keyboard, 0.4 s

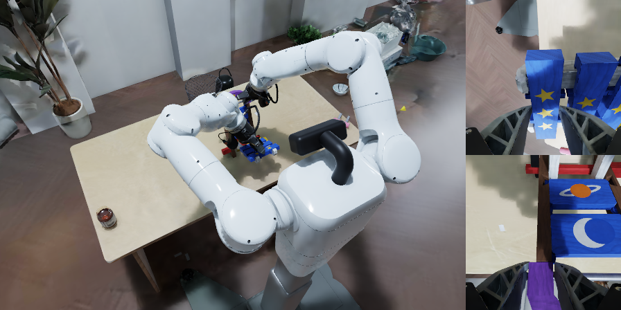R 63 886 987, -21 91 37, -87 0 -49, 24. L 110 952 779, 57 82 -5, -44 37 82, 26. Camera 1099, 0 78 62, 100 0 0

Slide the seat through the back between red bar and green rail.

R> x24 L> a4 f4 w8 x26
